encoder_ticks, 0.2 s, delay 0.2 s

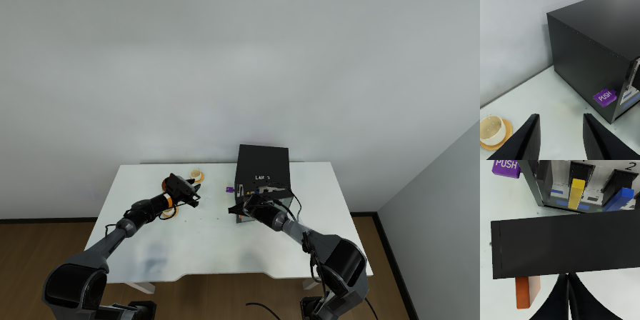R joints 52 96 -73 -24 50 44, 340 -86 175, 43 4 -90, 11 -99 1, 0. L joints 0 90 -53 78 -28 -65, 418 126 234, 71 -58 -39, -65 -76 -5, 29. Camera -51 -34 945, 64 -2 -77, -3 -100 1
2637,3139,1223,1780,2621,2553,0,2046,3070,1445,2939,1734,1313,29

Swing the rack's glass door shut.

2609,3195,1146,1772,2595,2514,0,2046,3070,1445,2939,1734,1313,30
